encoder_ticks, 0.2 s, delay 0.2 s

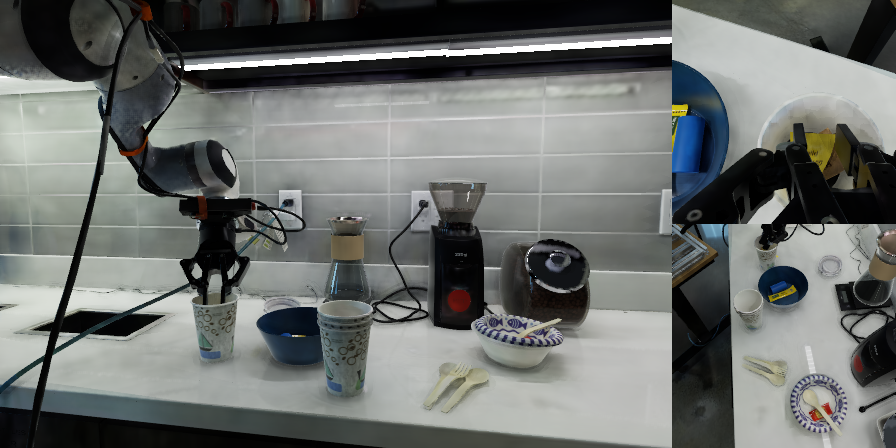R joints 34 31 14 -91 -22 84 -15, 422 317 112, -21 -58 -78, -94 34 -1, 28. Camera 250 -418 325, 51 85 -9, 86 -52 -1
2433,2405,2205,1018,1803,3008,1873,28

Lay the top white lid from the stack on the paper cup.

2432,2399,2205,1012,1804,3010,1872,29
